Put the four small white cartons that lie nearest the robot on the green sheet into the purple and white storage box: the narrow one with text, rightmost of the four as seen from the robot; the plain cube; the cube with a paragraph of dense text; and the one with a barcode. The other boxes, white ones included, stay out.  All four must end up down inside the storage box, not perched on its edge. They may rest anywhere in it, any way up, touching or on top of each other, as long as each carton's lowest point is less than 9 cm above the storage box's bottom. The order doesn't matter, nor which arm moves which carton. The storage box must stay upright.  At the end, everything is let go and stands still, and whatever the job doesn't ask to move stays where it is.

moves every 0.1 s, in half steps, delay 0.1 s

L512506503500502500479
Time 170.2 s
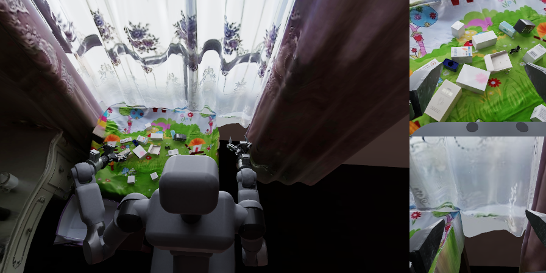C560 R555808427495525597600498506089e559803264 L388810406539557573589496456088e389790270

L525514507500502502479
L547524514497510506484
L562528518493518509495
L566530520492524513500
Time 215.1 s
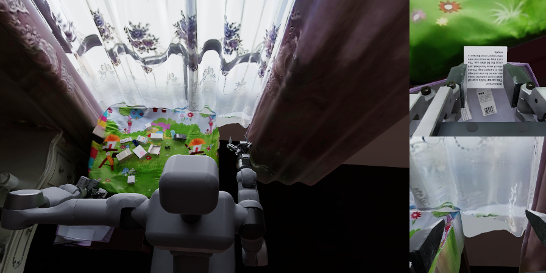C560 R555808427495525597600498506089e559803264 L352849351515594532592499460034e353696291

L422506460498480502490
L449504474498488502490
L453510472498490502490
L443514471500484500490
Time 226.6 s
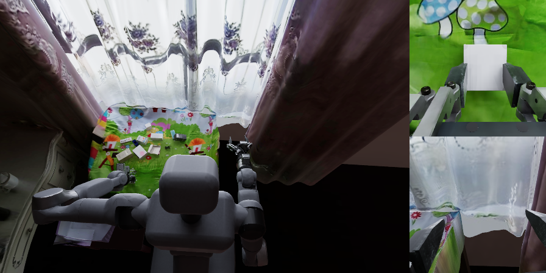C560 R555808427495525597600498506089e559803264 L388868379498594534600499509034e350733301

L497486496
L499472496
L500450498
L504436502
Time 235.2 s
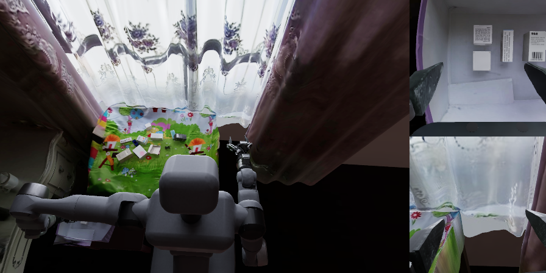C560 R555808427495525597600498506089e559803264 L314857322505594534599500486088e351706300

L505474495e506476513
L504488497e502490512
L504496499
hold
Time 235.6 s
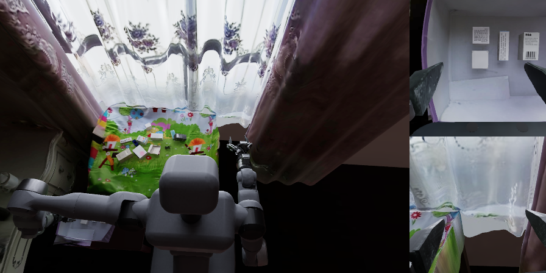C560 R555808427495525597600498506089e559803264 L314852321505594533599500486088e352701302

hold
hold
hold
hold
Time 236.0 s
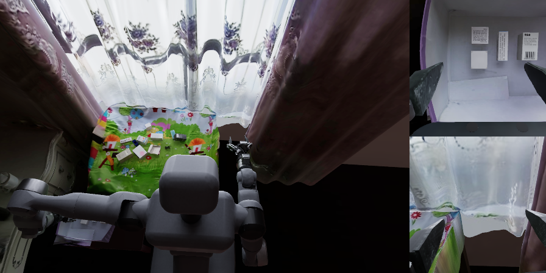C560 R555808427495525597600498506089e559803264 L315852321505594533599499486088e352701302

hold
hold
hold
hold
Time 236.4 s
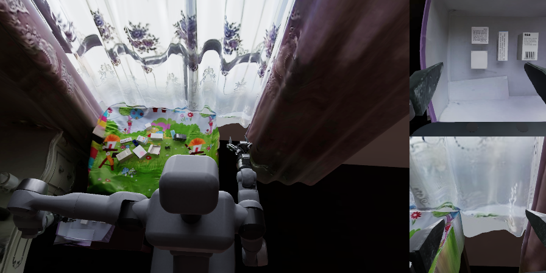C560 R555808427495525597600498506089e559803264 L315852321505594533599499486088e352701302

hold
hold
hold
hold
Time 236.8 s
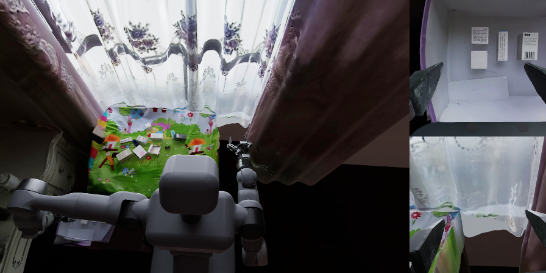C560 R555808427495525597600498506089e559803264 L315852321505594533599499486088e352701302

done
